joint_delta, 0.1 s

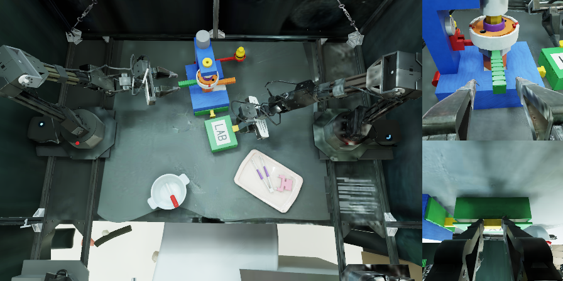R joints -13 1 52 106 19 -126, 14 -81 48, -18 69 -70, -97 -25 0, 22. L joints 41 -6 68 37 -52 -16, 153 138 129, 19 -95 -25, -98 -20 -1, 41. Camera -300 20 983, 27 -1 -96, 1 -100 1

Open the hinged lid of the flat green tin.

R398503501315612532494 L500500500500500500499
